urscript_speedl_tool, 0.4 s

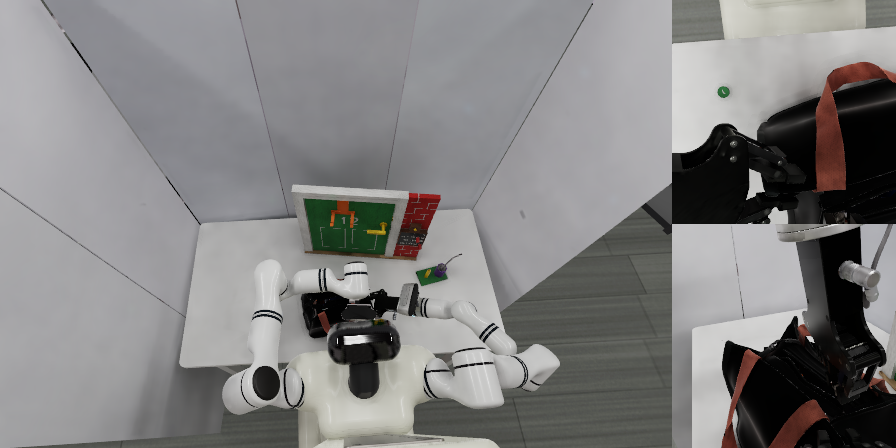R 77 1196 371, -83 50 24, 28 0 96, 17. L 31 1174 397, 0 98 21, -100 -1 3, 15. Camera 1371, -2 87 49, 100 2 0

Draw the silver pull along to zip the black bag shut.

speedl(in_tool([-0.001, 0.002, -0.001, 0.00, 0.00, 0.00]), a=5) # right
rq_move(255) # right
speedl(in_tool([-0.001, -0.001, -0.001, 0.01, 0.01, 0.00]), a=5) # left
rq_move(180) # left
